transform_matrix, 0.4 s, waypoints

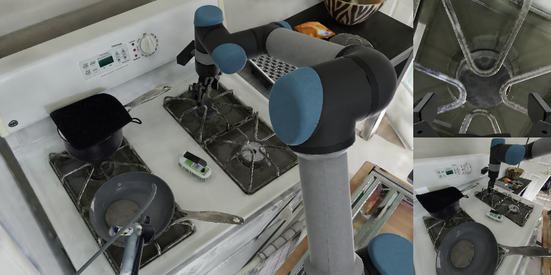R 688 -26 60, 1 0 -100, 40 -92 1, 85. Camera -31 521 921, 52 -39 -76, -60 -80 1
matrix: 0.917 0.398 0.008 0.688 0.398 -0.917 -0.004 -0.026 0.006 0.007 -1.000 0.060; gripper: 0.085

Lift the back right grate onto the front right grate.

matrix: 0.918 0.398 0.000 0.688 0.398 -0.918 -0.003 -0.026 -0.001 0.002 -1.000 0.032
